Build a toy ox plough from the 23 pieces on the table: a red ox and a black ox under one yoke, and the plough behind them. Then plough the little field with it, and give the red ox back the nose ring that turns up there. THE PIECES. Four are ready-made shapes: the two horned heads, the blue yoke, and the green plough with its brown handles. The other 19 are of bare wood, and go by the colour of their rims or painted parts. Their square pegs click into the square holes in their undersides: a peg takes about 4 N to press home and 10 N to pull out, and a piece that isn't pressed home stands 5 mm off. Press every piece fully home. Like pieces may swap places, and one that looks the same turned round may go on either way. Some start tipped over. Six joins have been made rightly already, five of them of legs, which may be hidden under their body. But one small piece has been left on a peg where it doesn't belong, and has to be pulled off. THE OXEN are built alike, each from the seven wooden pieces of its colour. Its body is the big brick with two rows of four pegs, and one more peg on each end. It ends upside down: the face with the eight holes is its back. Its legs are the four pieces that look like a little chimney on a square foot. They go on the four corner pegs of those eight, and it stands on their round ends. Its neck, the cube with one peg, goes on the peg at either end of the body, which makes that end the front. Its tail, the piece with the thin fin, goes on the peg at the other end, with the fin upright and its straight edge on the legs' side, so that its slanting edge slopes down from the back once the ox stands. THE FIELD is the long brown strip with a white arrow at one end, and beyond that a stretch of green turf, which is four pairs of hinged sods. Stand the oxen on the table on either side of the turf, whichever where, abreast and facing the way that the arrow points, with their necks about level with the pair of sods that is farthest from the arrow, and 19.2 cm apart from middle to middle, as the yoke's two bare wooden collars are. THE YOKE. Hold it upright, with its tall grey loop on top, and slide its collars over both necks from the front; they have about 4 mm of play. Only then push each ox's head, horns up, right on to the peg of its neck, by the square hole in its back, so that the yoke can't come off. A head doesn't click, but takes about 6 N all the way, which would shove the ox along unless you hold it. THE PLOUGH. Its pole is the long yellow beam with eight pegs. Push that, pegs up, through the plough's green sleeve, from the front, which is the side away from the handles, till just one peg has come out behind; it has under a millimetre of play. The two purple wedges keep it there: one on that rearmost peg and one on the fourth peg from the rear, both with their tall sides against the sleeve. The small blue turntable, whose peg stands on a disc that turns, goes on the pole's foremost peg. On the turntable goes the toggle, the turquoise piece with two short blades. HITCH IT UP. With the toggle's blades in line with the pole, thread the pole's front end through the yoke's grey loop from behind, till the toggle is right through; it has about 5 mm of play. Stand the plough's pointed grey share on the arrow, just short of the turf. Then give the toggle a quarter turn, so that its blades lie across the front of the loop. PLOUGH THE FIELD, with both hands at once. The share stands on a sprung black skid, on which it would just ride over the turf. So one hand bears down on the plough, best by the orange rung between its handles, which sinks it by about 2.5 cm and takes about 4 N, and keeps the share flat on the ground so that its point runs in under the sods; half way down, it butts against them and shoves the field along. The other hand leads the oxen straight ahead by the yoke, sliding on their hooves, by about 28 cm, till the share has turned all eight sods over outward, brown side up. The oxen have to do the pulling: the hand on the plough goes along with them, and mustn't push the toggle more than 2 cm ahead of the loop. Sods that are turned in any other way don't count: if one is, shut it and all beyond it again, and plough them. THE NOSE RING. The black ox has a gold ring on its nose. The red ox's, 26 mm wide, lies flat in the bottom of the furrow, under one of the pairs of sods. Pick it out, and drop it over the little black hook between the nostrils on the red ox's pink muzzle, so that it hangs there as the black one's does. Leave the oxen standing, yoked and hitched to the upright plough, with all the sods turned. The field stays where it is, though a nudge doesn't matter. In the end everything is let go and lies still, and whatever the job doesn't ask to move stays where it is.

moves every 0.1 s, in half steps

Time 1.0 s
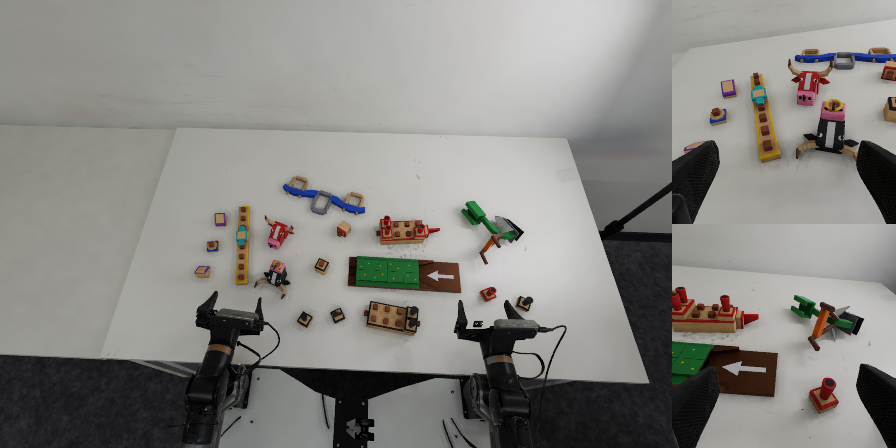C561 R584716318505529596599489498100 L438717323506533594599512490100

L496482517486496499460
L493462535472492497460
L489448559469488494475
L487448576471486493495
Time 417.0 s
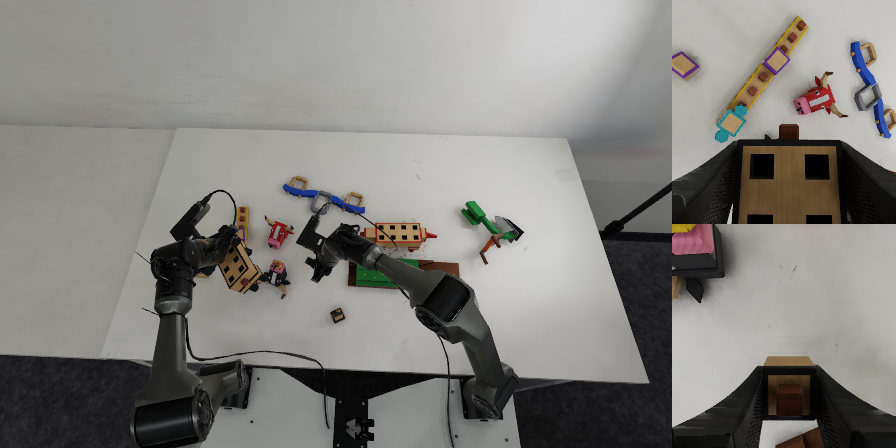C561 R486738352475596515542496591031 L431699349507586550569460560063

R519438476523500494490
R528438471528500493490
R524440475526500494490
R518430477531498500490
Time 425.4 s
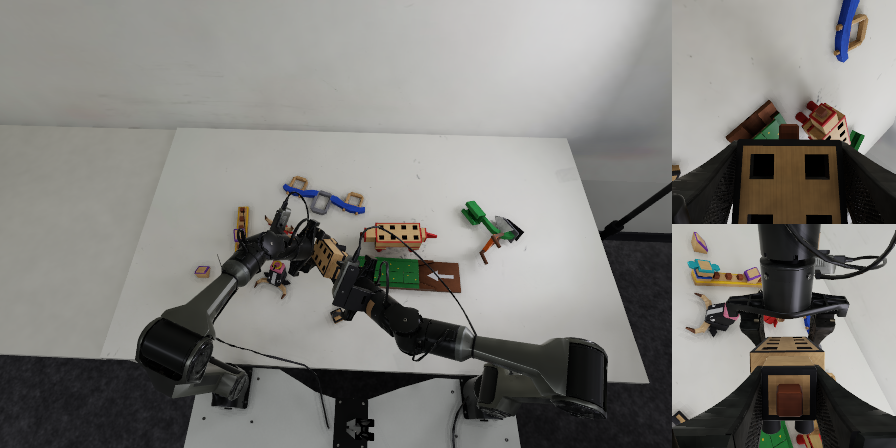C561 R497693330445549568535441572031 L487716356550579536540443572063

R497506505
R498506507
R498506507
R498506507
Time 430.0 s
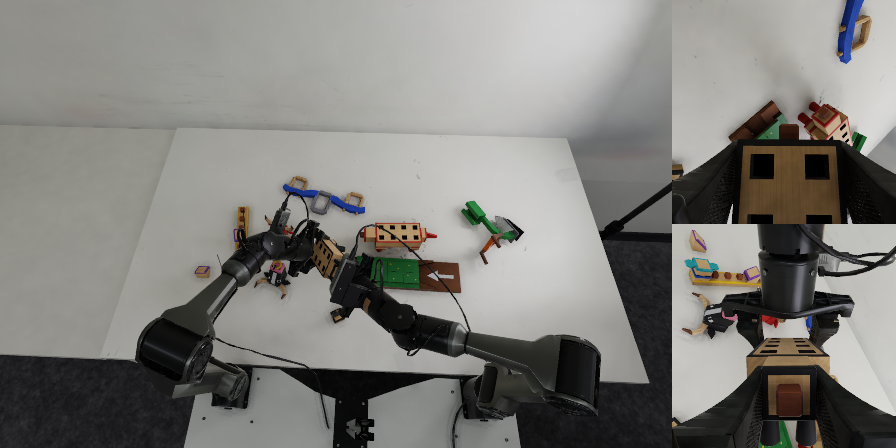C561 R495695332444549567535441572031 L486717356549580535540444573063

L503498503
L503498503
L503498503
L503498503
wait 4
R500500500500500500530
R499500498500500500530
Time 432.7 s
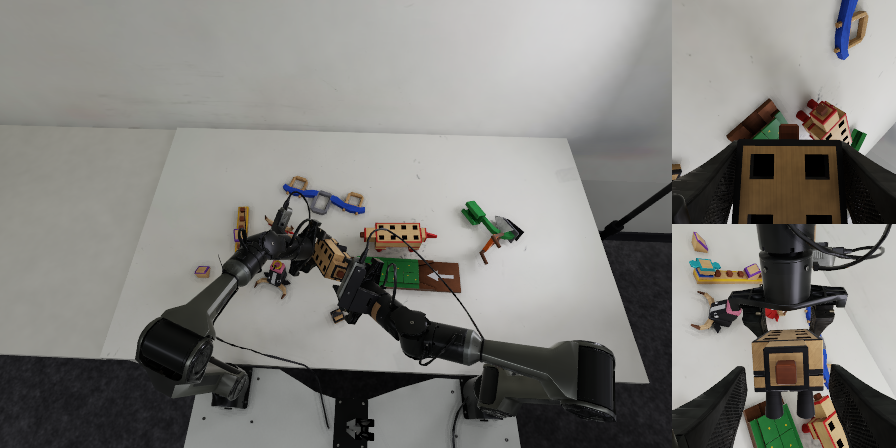C561 R500693328447552567540445574059 L487716356549580536541443571063

R531536503472526507500 L442488502506494508490
R522532505477522506500 L440486500506496508490
R520536509477524506500 L434484495507498512490
R521540513474526506500 L427484490508500516490
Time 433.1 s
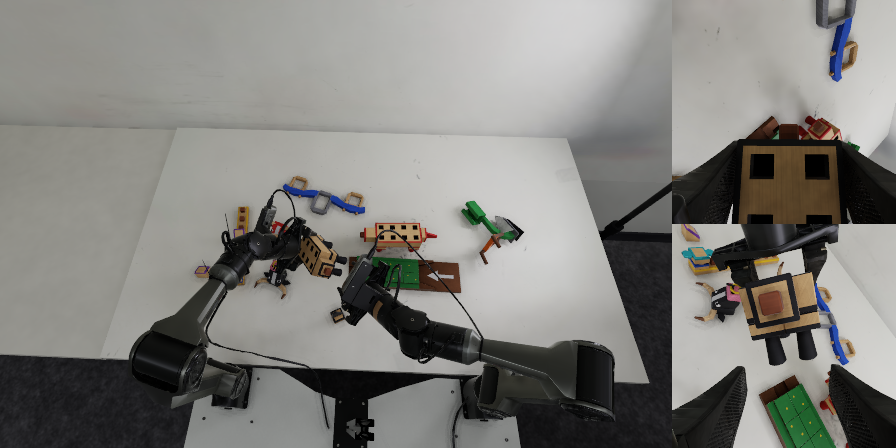C561 R503698328453559566550457575059 L477714357544580541539442572063

R519536513477524506500 L433486488508500516490
R519534510475526508500 L429486486507498518490
R518536509474526509500 L423486486507496520490
R515532508477524506500 L430488485505498519490
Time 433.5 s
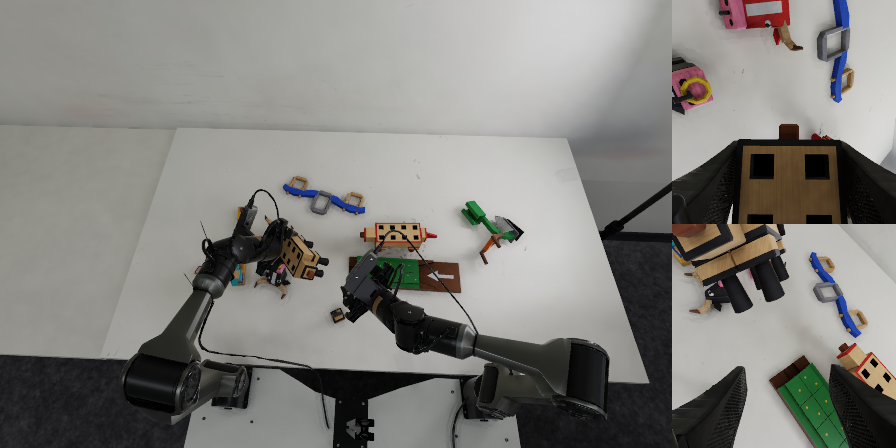C561 R506703329459566563562469572059 L464711356536581546542442570063

R516536507474528509500 L457494489503500513490
R519540507471532509500 L482500491499502506490
R521544506468536511500 L495502494
R521546503465538511500 L498502494
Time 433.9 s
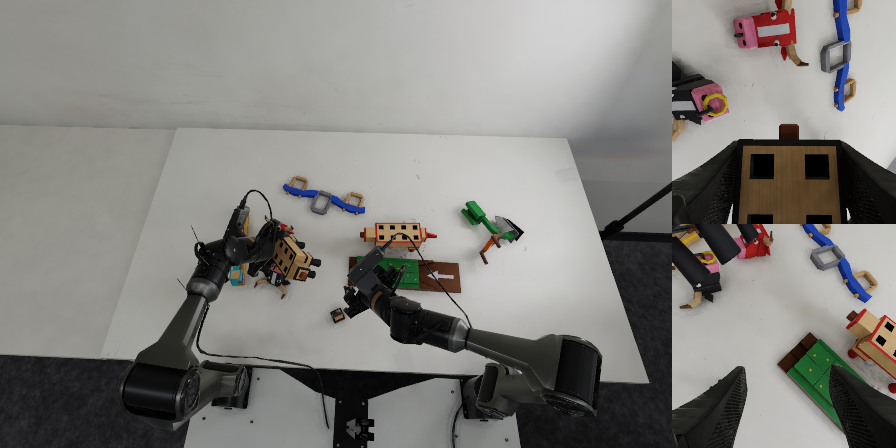C561 R509709330466574558574483565059 L461710355533582547543443570063

R518546500465538511500 L498500494
R519544497465538511500 L499500496
R517544496468538511500 L499500496
R515542496468540511500 L499500496
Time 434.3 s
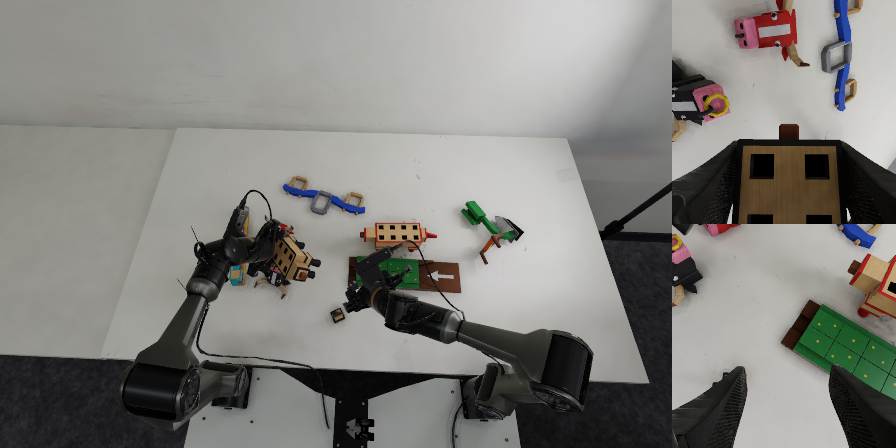C561 R512716329473583550587498549059 L461710355533582546543443570063

R513540494468540511500 L499500496
R512540493468540511500 L501500494
R511538491468538511500 L501500494
R509536490468540511500 L502500496
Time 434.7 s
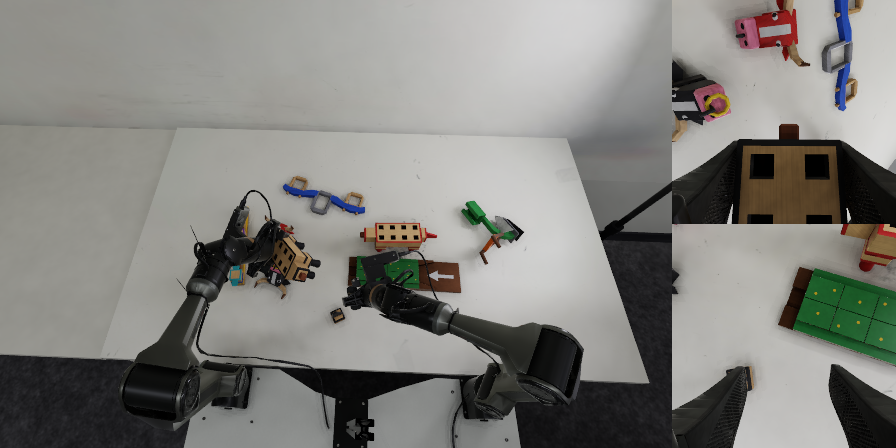C561 R514723328478589540595511529059 L460710355533582546543443570063

R508534488466540510500
R505532488466540510500
R504532486466540512500
R501530486468540511500
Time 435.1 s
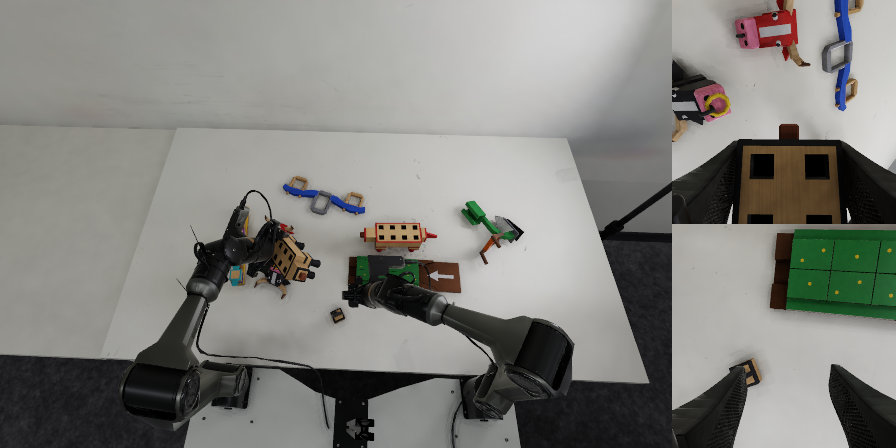C561 R514728326480594527598520505059 L460710355533582546543443570063

R498528486468540511500
R496526485468540511500
R496524485468540511500
R493524485468540511500
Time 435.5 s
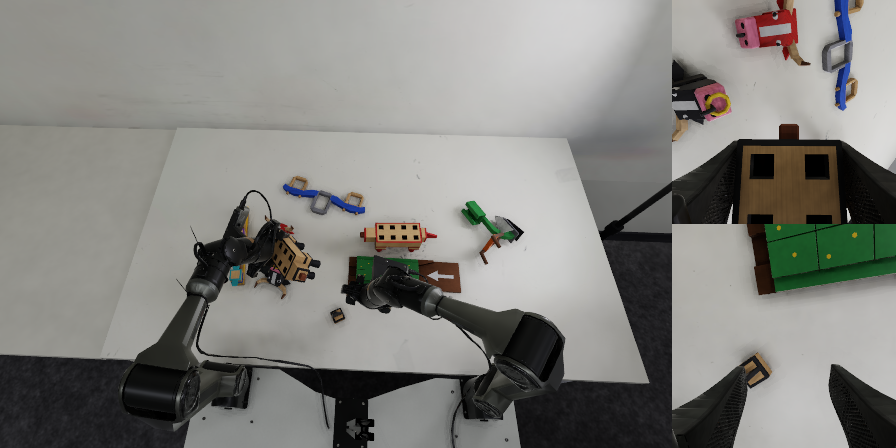C561 R513731323478596516595525480059 L460710355533582546543443570063

R491520486466540512500
R491518486465540511500
R487516487465540511500
R485514489466540510500
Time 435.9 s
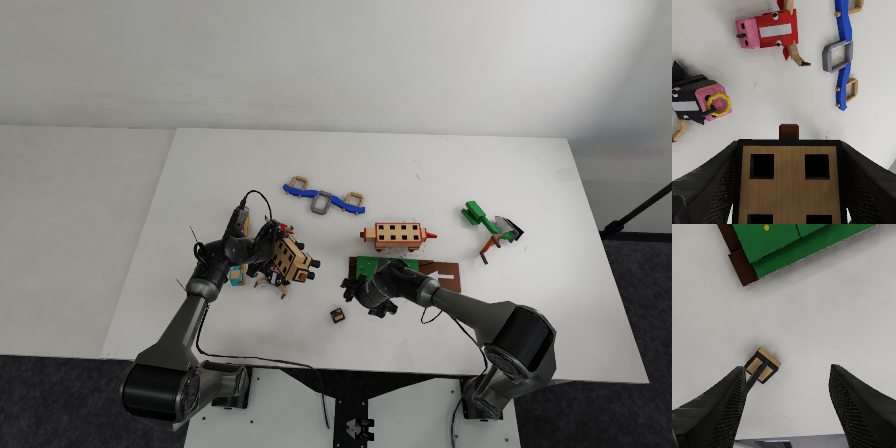C561 R511734321473596503586525456059 L460710355533582546544443570063

R484512490468540511500
R484510490468540511500
R482508494466540512500
R481506495466540512500
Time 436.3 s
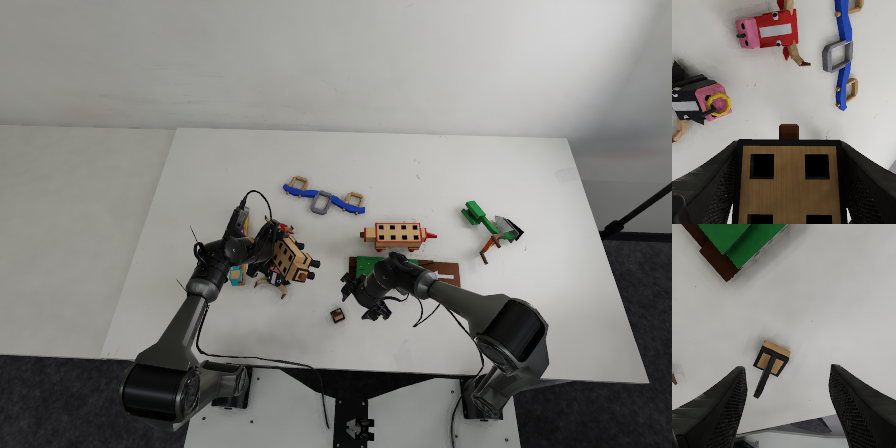C561 R508735320467594493573521435059 L460710355533582546544443570063

R479504497466540512500
R477502498465538511500
R477500501465538511500
R478500502468536511500
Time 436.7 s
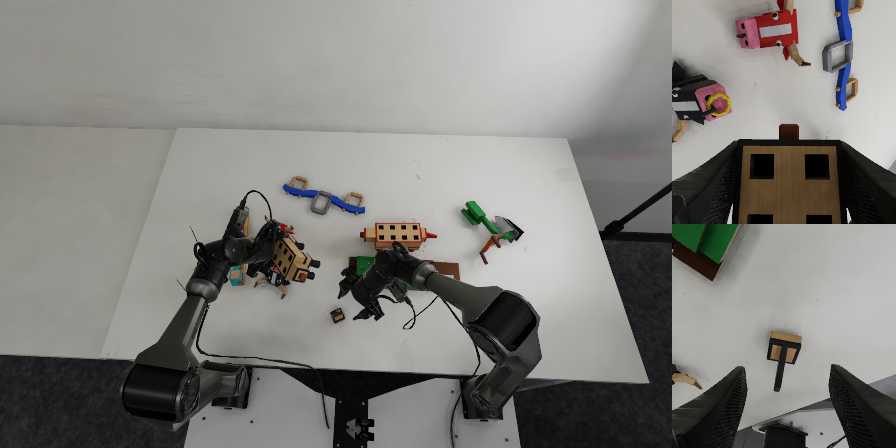C561 R504735320458589485556512418059 L460710355533582546544443570063

R486500502476526509500
R489504499484518506500
R489508499487514503500
R487512497487512503500
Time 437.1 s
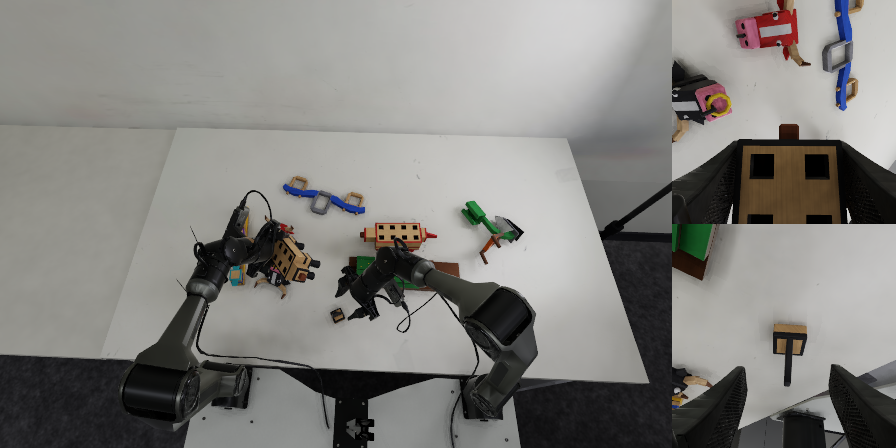C561 R501736320453586481548507412059 L460710355533582546544443570063

R486514499490512503500
R490512500491510502500
R494508502494508502500
R498506504497506500500
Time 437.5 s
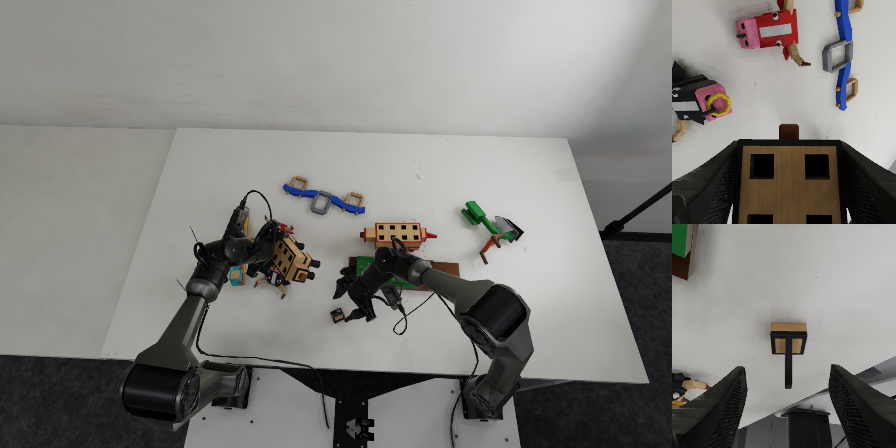C561 R500737320452585479545504411059 L460710355533582546544443570063

R499504506
R499504506
R501504504
R501504504
R501504504
R501504504
R501504504
R501504504
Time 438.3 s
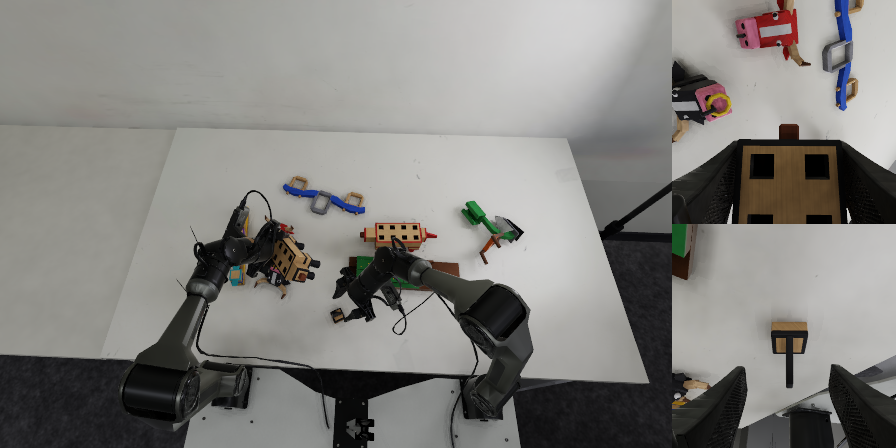C561 R500737320452585479544503410059 L460710355533582546544443570063

R501504504
R501502504
hold
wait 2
R500514497501504502500
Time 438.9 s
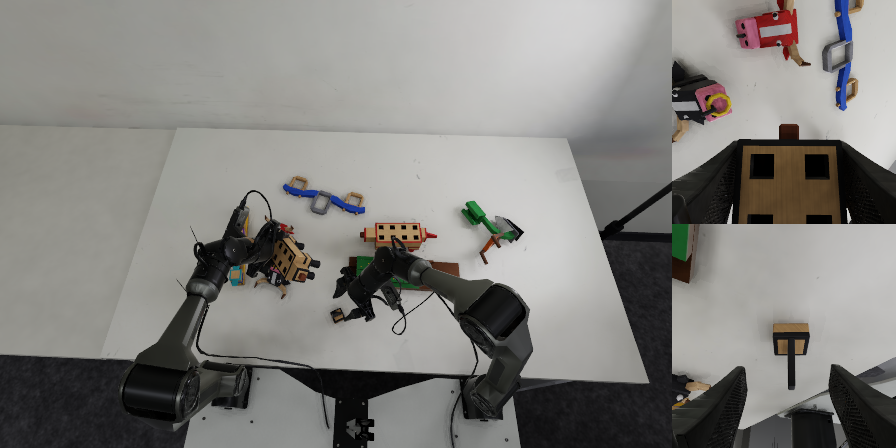C561 R500738320451585480543503410059 L460710355533582546544443570063

R499528493501508502500
R500526490
R495528488
R491526486
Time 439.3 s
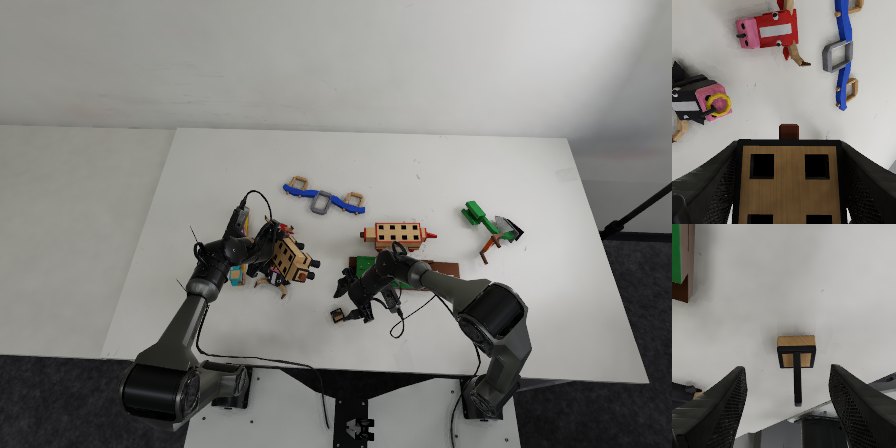C561 R500741321450585483538504408059 L460710355533582546544443570063

R489526483
R493520485
R494516484
R493516485
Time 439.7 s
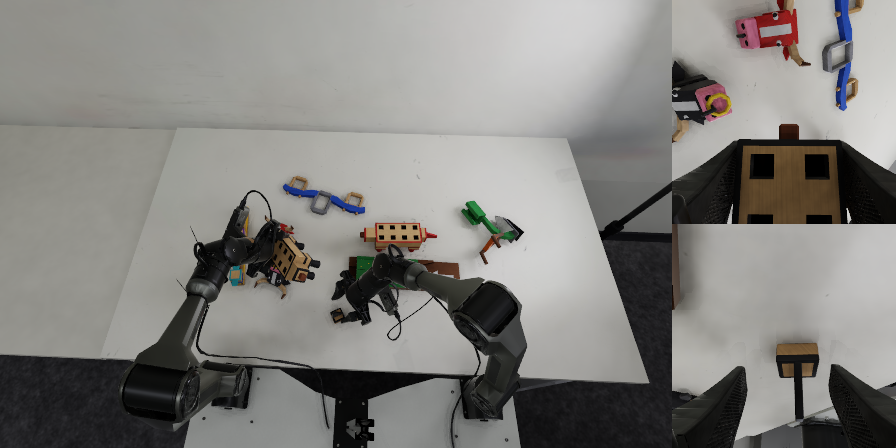C561 R498744320450585483538504408059 L460710355533582546544443570063

R492518484
R492520484
R493518485
R496514485
